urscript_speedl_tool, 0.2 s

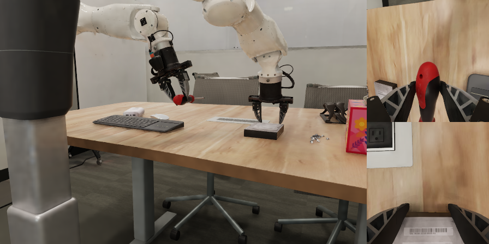R 307 180 979, 12 96 24, 89 1 -46, 62. L -7 84 875, 33 93 -16, -83 37 43, 33. Camera 205, 0 18 98, 100 0 0

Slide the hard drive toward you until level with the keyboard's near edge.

speedl(in_tool([-0.131, 0.003, -0.040, -0.03, -0.50, 0.02]), a=5) # right
rq_move(63) # right
speedl(in_tool([0.000, 0.000, 0.000, 0.00, 0.00, 0.00]), a=5) # left
rq_move(255) # left
